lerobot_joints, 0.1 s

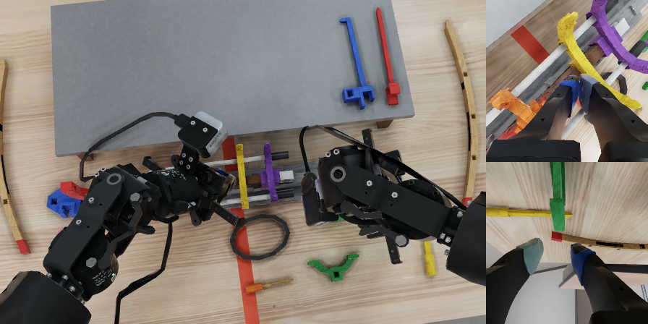R joints 43 29 -78 77 33 37 -83, 252 -210 80, 1 -50 -87, 100 4 -1, 28. L joints -32 -22 55 64 -55 -16 36, 308 11 69, 21 -60 -77, -65 -68 35, 0. Camera 130 14 824, 26 -3 -97, -12 -99 0
{"right_j1.pos": 43.4, "right_j2.pos": 28.8, "right_j3.pos": -77.7, "right_j4.pos": 77.3, "right_j5.pos": 33.2, "right_j6.pos": 37.2, "right_j7.pos": -83.2, "right_grip.pos": 28, "left_j1.pos": -31.7, "left_j2.pos": -22.3, "left_j3.pos": 55.0, "left_j4.pos": 64.3, "left_j5.pos": -54.8, "left_j6.pos": -15.6, "left_j7.pos": 36.4, "left_grip.pos": 0}

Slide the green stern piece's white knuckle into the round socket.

{"right_j1.pos": 42.9, "right_j2.pos": 27.9, "right_j3.pos": -78.5, "right_j4.pos": 73.9, "right_j5.pos": 30.4, "right_j6.pos": 37.6, "right_j7.pos": -79.2, "right_grip.pos": 27, "left_j1.pos": -31.7, "left_j2.pos": -22.3, "left_j3.pos": 55.0, "left_j4.pos": 64.4, "left_j5.pos": -54.8, "left_j6.pos": -15.5, "left_j7.pos": 36.4, "left_grip.pos": 0}
